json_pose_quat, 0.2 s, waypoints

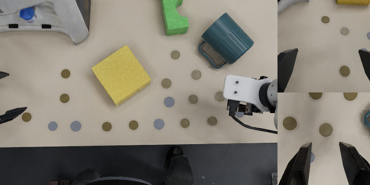R 270 -222 47, 8 39 -92, 99 -12 3, 36. L 255 267 78, 39 -66 -64, -82 -56 7, 85. Camera 138 -15 852, 16 1 -99, 5 -100 0
{"right": {"position": [0.270, -0.222, 0.047], "rotation": [0.123, -0.731, -0.650, -0.165], "gripper": 0.036}, "left": {"position": [0.255, 0.267, 0.078], "rotation": [0.225, 0.807, -0.411, 0.358], "gripper": 0.085}}

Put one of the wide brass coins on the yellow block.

{"right": {"position": [0.271, -0.218, 0.038], "rotation": [0.111, -0.713, -0.681, -0.125]}}
